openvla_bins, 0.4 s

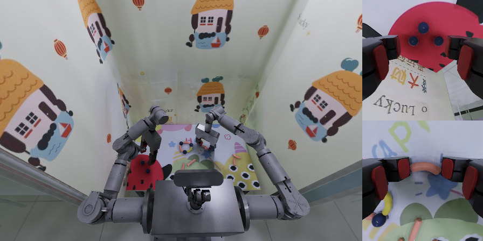R 207 226 1307, 7 55 83, 84 42 -35, 47. L -258 277 1133, -24 76 60, 57 61 -55, 106. Camera 1162, 0 -65 -76

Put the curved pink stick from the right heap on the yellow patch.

130 111 106 128 128 128 88 128 128 128 128 128 128 255
